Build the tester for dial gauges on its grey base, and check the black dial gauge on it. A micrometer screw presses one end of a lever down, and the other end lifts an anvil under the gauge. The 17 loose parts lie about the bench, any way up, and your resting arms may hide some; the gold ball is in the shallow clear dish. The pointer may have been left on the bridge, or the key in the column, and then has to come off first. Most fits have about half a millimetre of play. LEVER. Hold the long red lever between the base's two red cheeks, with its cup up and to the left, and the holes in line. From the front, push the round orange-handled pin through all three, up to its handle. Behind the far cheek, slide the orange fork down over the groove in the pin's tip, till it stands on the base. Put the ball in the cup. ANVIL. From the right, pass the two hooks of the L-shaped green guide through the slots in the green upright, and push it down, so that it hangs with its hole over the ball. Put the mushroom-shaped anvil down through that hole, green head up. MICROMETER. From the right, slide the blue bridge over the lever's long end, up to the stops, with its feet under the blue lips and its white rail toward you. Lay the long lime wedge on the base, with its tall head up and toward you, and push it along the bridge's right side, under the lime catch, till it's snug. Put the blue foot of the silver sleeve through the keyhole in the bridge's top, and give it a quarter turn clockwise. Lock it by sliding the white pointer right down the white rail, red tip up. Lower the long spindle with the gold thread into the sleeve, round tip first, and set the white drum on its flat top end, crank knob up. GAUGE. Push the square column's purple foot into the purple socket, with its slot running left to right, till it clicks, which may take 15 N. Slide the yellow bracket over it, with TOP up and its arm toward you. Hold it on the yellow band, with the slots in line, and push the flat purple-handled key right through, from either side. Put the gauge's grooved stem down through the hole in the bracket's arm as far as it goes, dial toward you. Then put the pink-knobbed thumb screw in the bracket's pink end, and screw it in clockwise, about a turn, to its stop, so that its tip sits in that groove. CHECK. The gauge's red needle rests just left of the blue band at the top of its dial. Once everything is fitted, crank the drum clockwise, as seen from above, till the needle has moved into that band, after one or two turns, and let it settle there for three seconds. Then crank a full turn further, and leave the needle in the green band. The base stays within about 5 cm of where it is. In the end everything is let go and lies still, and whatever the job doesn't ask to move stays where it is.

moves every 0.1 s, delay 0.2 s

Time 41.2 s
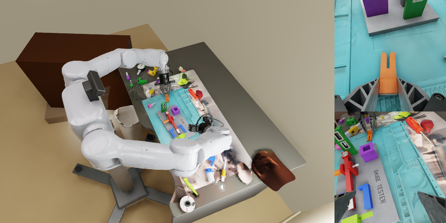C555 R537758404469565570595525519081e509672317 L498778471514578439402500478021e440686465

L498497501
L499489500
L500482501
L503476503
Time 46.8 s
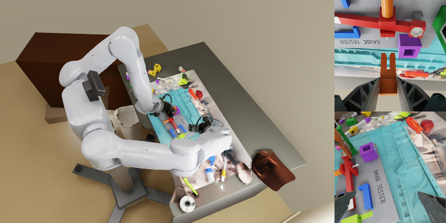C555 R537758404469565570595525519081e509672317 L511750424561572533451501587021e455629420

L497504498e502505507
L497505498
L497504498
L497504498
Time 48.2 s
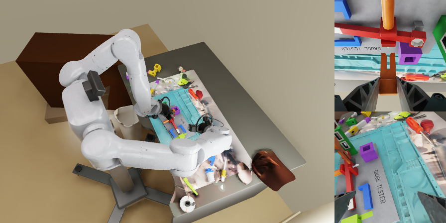C555 R537758404469565570595525519081e509672317 L509753423561572533452500588022e457632421

L501506500e503508509
L501507500
L501506499
L501506500
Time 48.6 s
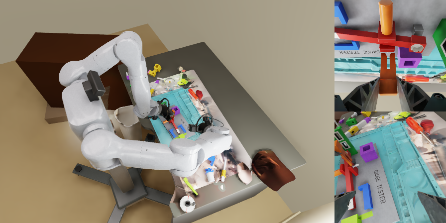C555 R537758404469565570595525519081e509672317 L508755423561572534452500588022e458635422

L501507500
L501506500
L501505500e502507507
L502506500e502509508
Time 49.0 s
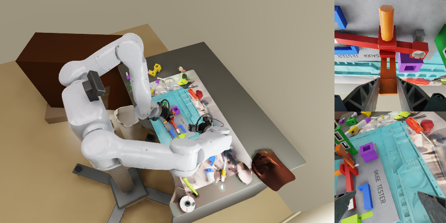C555 R537758404469565570595525519081e509672317 L508758423561572534452500587022e459637422

L501506500
L501506500
L501507500
L501506500
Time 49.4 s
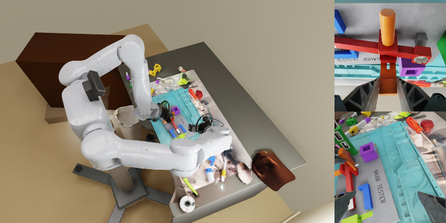C555 R537758404469565570595525519081e509672317 L508760423561572533452500588022e460640424

L501506500
L501506500e502508506
L501506500e501508507
L500506500
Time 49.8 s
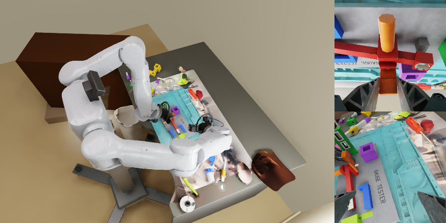C555 R537758404469565570595525519081e509672317 L508762423561572534452500588022e461643424

L501506500
L501505500
L501503501
L500503500
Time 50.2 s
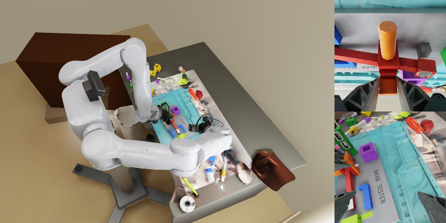C555 R537758404469565570595525519081e509672317 L508764423561571534452500588022e462645426

L500500500
hold
L500499500
L500498500
L499498500
L499498500
hold
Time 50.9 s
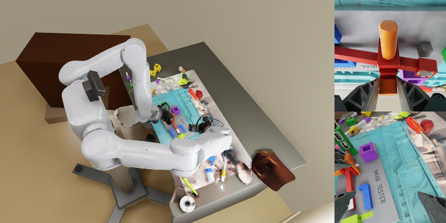C555 R537758404469565570595525519081e509672317 L509764423561571534452500588022e462645426

L501498500
L501498500
L501498500
hold
